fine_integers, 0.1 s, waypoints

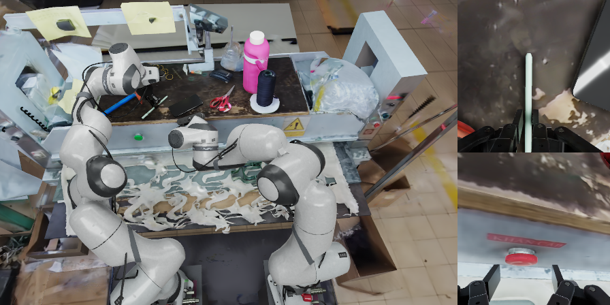R 631 68 260, 59 -28 -76, 0 -94 34, 66. L 742 300 373, 12 -11 -99, -64 -77 1, 16. Camera -133 4 1296, 53 -3 -84, -7 -100 -1
63142,6826,25994,26677,1471,8705,6587,74246,30034,37323,28847,-10412,2392,1581

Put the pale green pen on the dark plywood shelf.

63868,7351,25601,26727,1465,8709,6564,74414,30144,36905,28913,-10281,2655,2984
